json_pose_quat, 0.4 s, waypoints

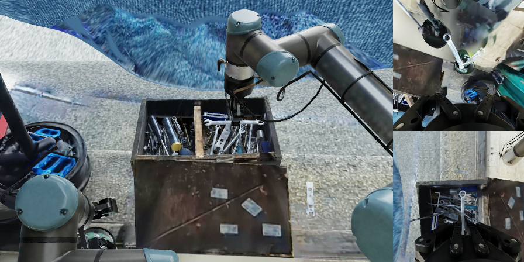R 573 -69 363, 0 -1 -100, -94 33 0, 10. L 368 368 401, 45 -1 -89, 1 100 0, 88. Camera -93 263 1097, 65 -21 -73, -31 -95 0
{"right": {"position": [0.573, -0.069, 0.363], "rotation": [0.001, 0.578, -0.816, 0.003], "gripper": 0.010}, "left": {"position": [0.368, 0.368, 0.401], "rotation": [0.234, 0.004, 0.972, -0.003], "gripper": 0.088}}

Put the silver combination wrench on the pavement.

{"right": {"position": [0.554, -0.242, 0.366], "rotation": [-0.003, 0.575, -0.818, -0.001], "gripper": 0.000}}
